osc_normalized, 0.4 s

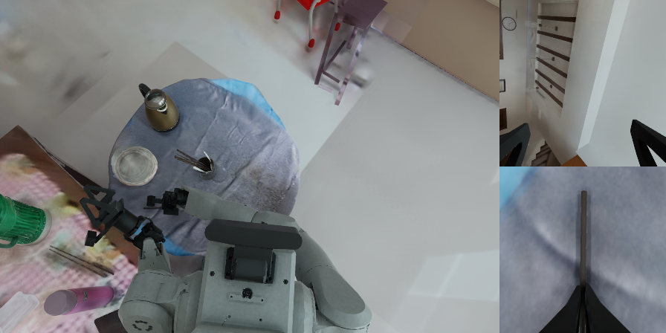R 338 401 14, -7 53 -84, 99 13 0, 4. L 232 436 619, 37 66 66, -52 -44 73, 89. Camera 70 9 1403, 34 2 -94, 10 -100 2

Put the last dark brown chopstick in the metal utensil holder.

[0.002, 0.004, 0.106, -0.004, 0.003, -0.002, 1.00, 0.000, 0.000, 0.000, 0.000, 0.000, 0.000, -0.98]
